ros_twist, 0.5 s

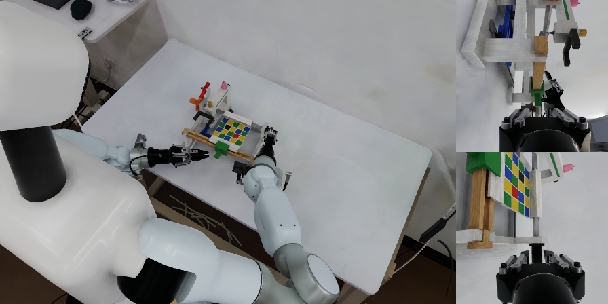R 631 -122 112, 86 32 -39, 40 3 92, 31. L 454 29 91, 55 -83 1, -1 0 100, 23. Camera -99 -422 1183, 46 30 -84, 52 -85 -2

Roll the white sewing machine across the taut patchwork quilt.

right_twist: {linear: {x: -0.090, y: -0.008, z: 0.054}, angular: {x: 0.28, y: 0.02, z: 0.02}}
right_gripper: {position: 0.032}
left_twist: {linear: {x: 0.000, y: 0.000, z: 0.000}, angular: {x: 0.00, y: 0.00, z: 0.00}}
left_gripper: {position: 0.024}
